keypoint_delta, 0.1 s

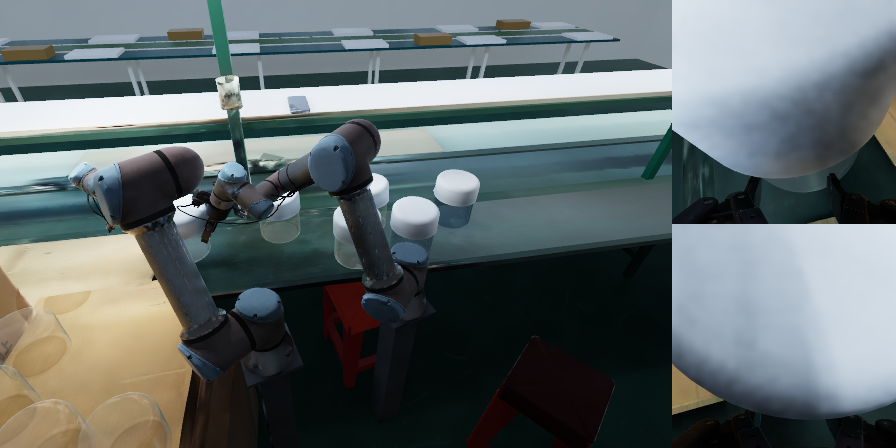R -450 841 1032, -46 88 11, 10 -7 99, 61. L -623 837 1044, 48 86 17, -10 25 -96, 60. Camera 969, 0 61 79, 100 0 0

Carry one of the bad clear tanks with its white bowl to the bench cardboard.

R478497506501499503496498494 L479503498503500495500500505
